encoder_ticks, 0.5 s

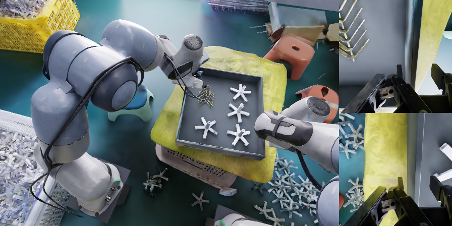R joints 8 -1 -10 -154 4 157 -14, 428 -319 466, 5 3 -100, -15 99 2, 46. L joints -15 23 -4 -121 18 154 -42, 597 113 465, 21 5 -98, -14 99 1, 49. Camera 6 3 1322, 40 13 -91, 35 -94 1
2137,2039,1934,298,2090,3829,1887,46,1877,2312,2006,676,2258,3802,1568,49

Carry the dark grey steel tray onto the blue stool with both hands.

2144,2102,1938,290,2135,3903,1853,46,1856,2364,2030,682,2279,3859,1538,49
